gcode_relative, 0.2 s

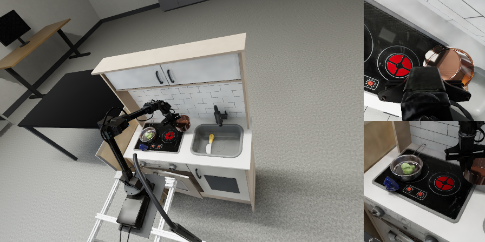R 334 -81 61, 2 -8 -100, 47 -88 8, 5. Camera -218 -495 766, 58 38 -72, 22 -92 -32

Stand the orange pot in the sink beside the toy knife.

G91 G1 X-0.3 Y-0.1 Z0.6 A0.0 B0.0 C0.0 S0.0
